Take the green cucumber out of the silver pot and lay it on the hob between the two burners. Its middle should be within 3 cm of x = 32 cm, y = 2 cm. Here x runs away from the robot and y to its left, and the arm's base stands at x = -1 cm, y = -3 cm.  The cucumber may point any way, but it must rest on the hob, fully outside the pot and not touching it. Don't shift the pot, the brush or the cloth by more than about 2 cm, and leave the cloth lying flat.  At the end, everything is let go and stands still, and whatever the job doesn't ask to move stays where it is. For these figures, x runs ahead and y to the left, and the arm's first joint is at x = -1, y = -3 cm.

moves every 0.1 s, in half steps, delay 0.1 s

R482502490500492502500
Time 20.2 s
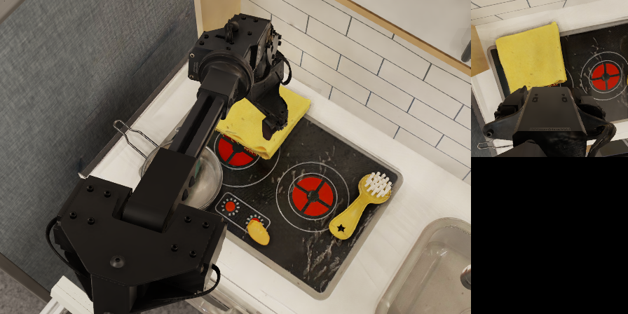C567 R506671340506600501431503572056

R463496485503486504500
R441498468501472504491
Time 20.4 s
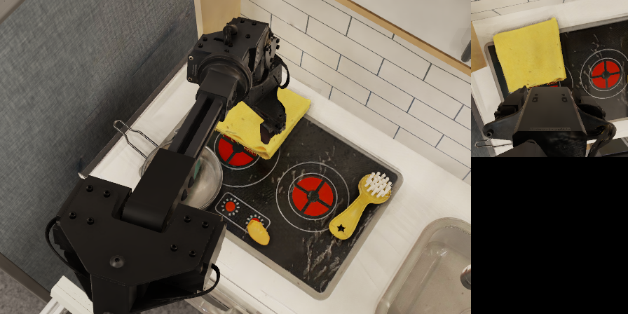C567 R504673337504600497429505570056

R425490460503462506491
R421494455503462506491
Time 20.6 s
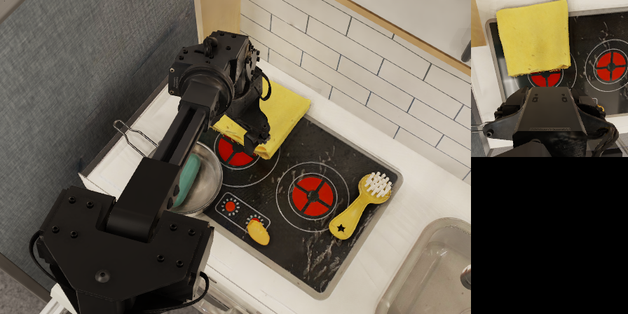C567 R497673332504600497420505559048

R423498457505464505495
R439508469505470505500
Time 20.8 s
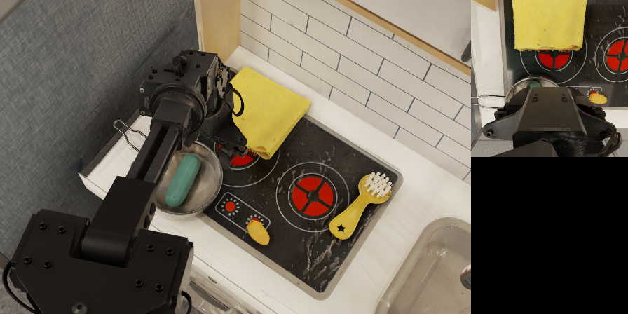C567 R492674329504600497414505551045

R457514480503478506500
R476522489501486506500
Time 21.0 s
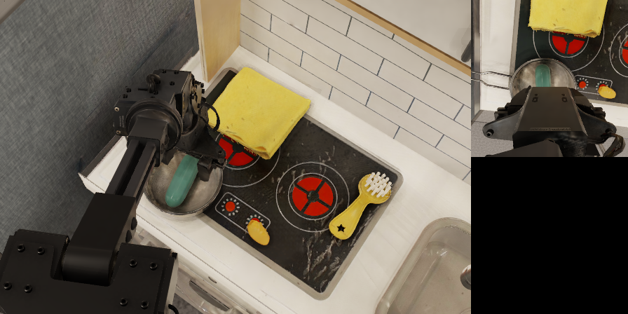C567 R486676325503600497409504541044

R488526498501492504500
R494516501
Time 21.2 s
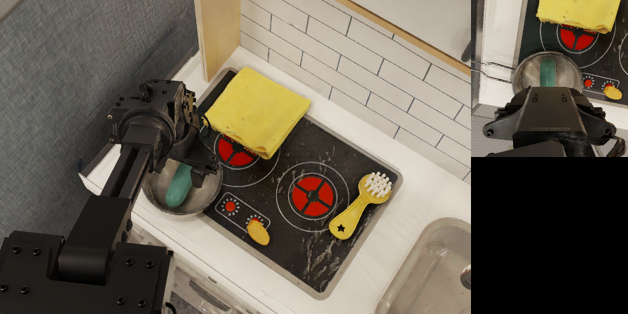C567 R485678324502600497407503537044

R496504503
R497496505
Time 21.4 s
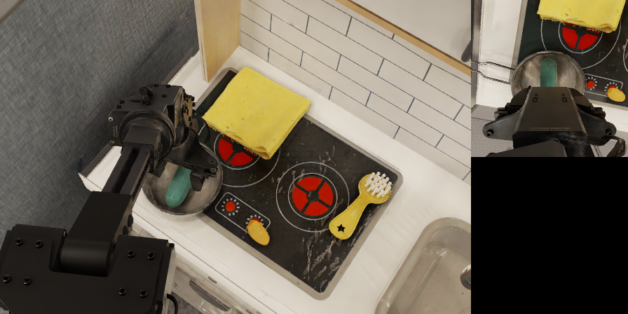C567 R484679324502600496407503536044

R497496505
R497496505
R497494505
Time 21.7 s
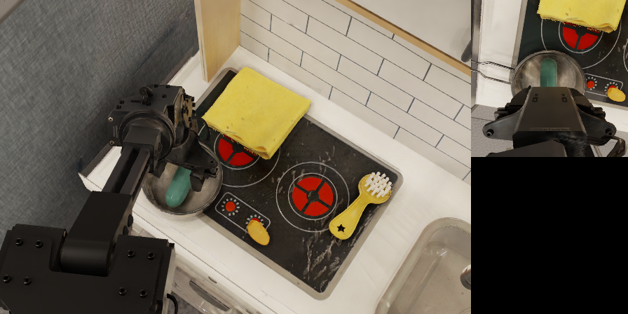C567 R484679324502600496407503536044

R498496502
R498498502
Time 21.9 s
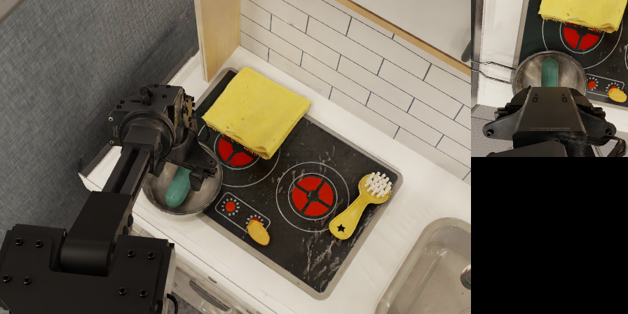C567 R484679324501600496407502536044

hold
hold
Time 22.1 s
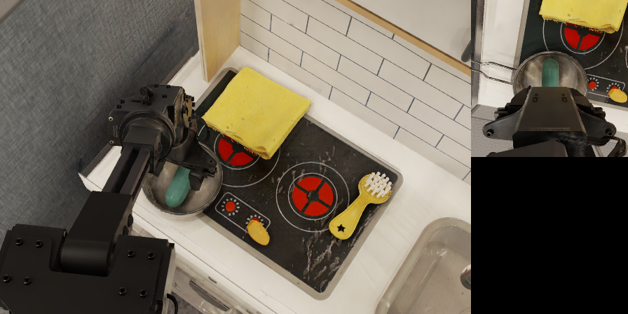C567 R484679324501600497407502536044

hold
R507500509502502500500
R514504514504504499500
R511518506502504500500
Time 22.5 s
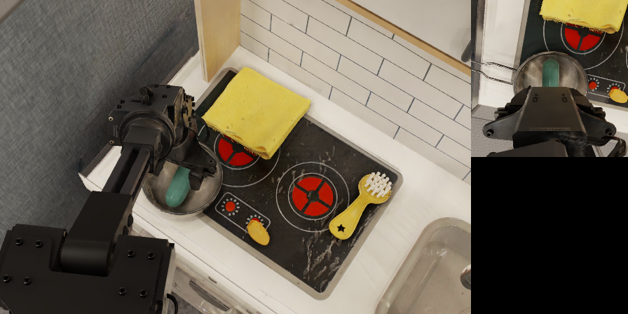C567 R484680325501600498407502536044

R505534495498502500500
R503540493
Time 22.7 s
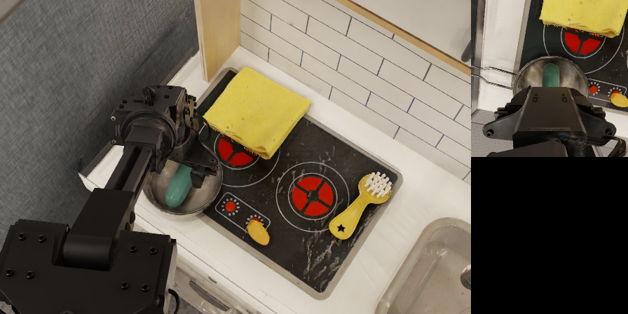C567 R484681326501600499407501537044

R503538495
R503530495
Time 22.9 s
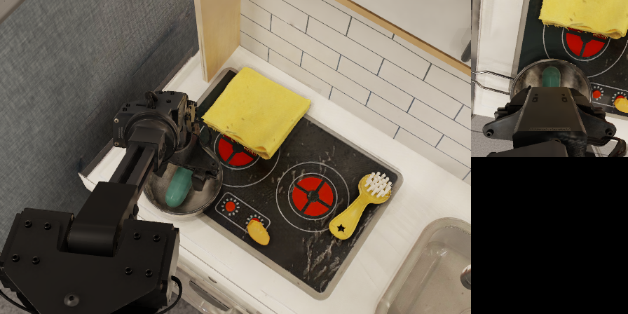C567 R484685326501600499407501537044

R503522495
R504510497498502500466
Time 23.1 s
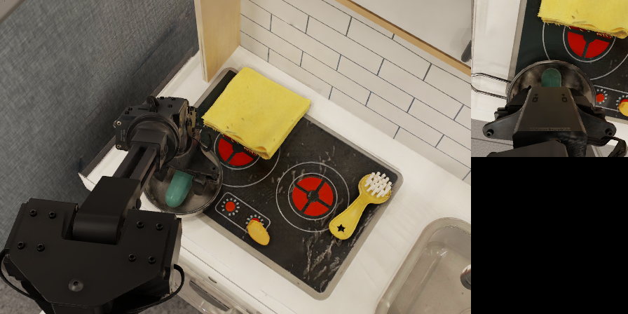C567 R484687326501600499407501536044

R504504497498502500466
R504502499498500500480
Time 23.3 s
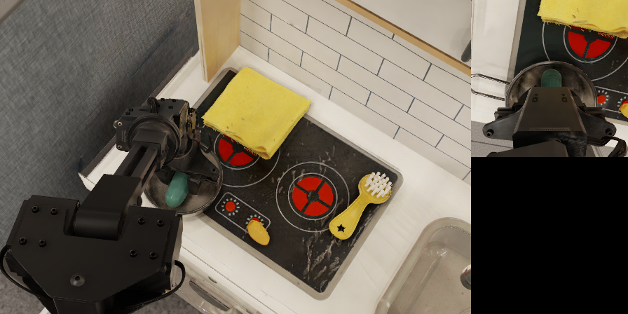C567 R484688326501600499407501536027

R504502499498500500488
R504504497498502500488
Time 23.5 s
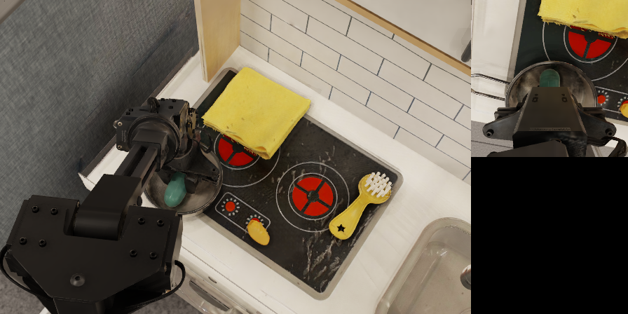C567 R484688326501600498407501536023

R502502498500502500488
R503488504
R504474512504500499490
R503460510
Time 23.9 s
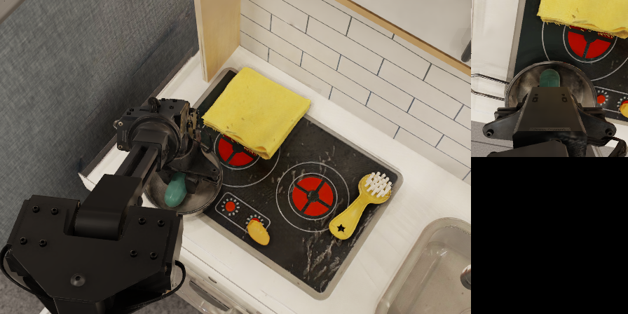C567 R485688325501600497407502537023

R501450504
R501444504
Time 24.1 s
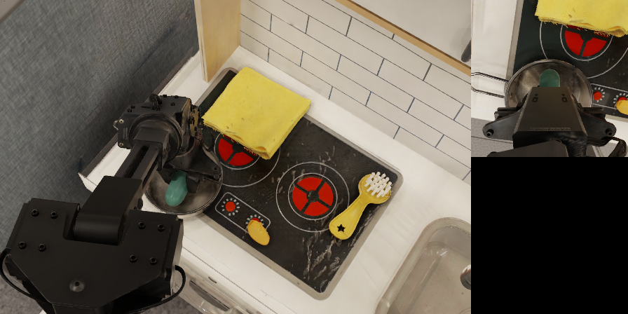C567 R485685325501600497407502537023

R501446506
R501466506
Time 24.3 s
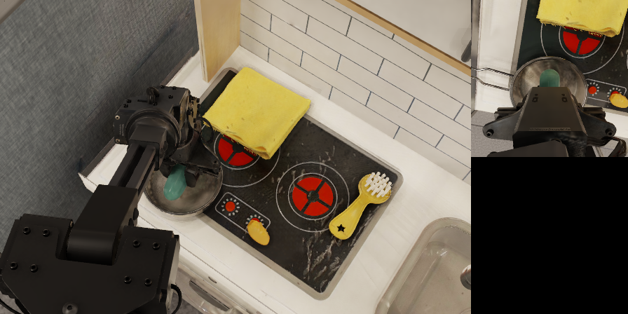C567 R485680325501600497407502537023

R501482506
R500490502
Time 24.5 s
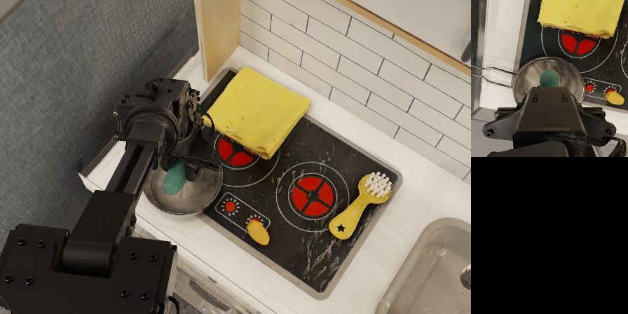C567 R485678326501600498407501537023

R500492502
R500492502
R500492502
R500492502
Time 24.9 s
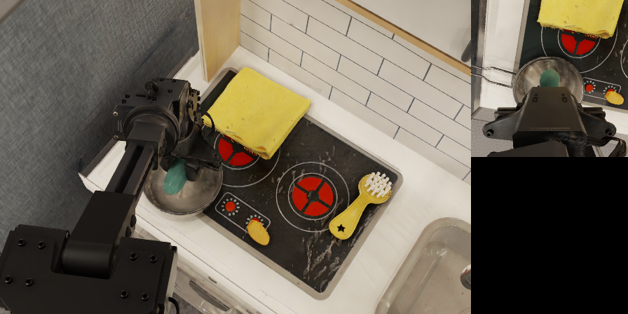C567 R485678326501600498407501537023

R498496502
hold
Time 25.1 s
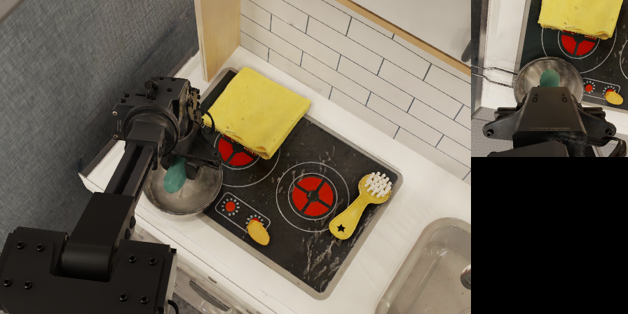C567 R485677326501600499407501537023

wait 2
R516504498498502500490
R530510498
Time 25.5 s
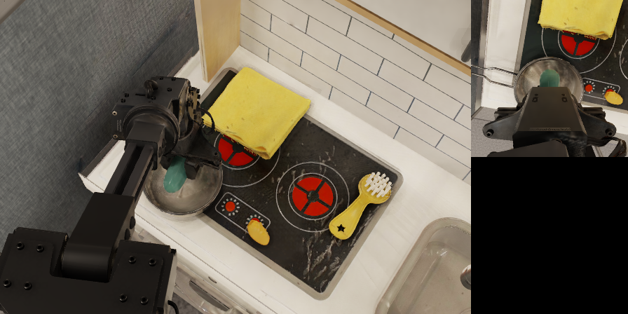C567 R486677326501600499407501537023

R561508499498506500490
R583504498498508500490
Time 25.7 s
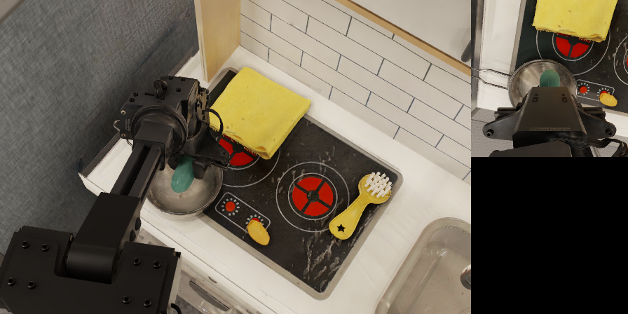C567 R489677326501600499407501536023

R592506497498510500490
R590508495498510502490
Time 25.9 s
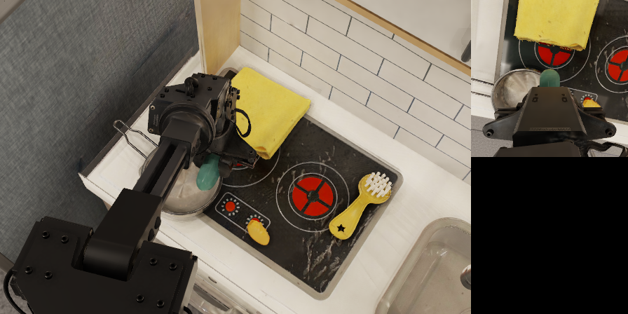C567 R497676326501600500407501538023

R578512495498508502490
R568514494498508500490
